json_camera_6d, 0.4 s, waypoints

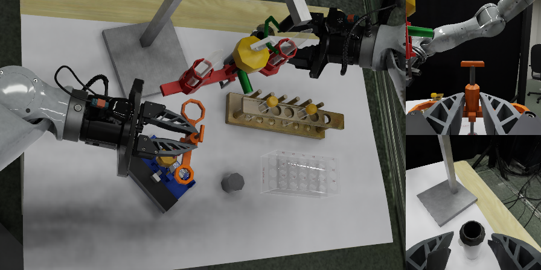R 146 -184 952, -90 -18 40, 34 -87 36, 46. L -21 7 759, 95 20 24, -13 94 -30, 16. Camera 924, 37 -24 -90
{"right": {"position": [0.146, -0.184, 0.952], "rotation": [-0.282, -0.462, -0.841, 0.337, -0.868, 0.365], "gripper": 0.046}, "left": {"position": [-0.021, 0.007, 0.759], "rotation": [0.289, -0.257, -0.922, -0.127, 0.945, -0.303], "gripper": 0.016}}

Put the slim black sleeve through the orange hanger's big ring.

{"right": {"position": [0.116, -0.190, 0.965], "rotation": [-0.282, -0.461, -0.841, 0.336, -0.869, 0.364], "gripper": 0.047}, "left": {"position": [-0.021, 0.006, 0.759], "rotation": [0.288, -0.257, -0.923, -0.126, 0.945, -0.303], "gripper": 0.000}}
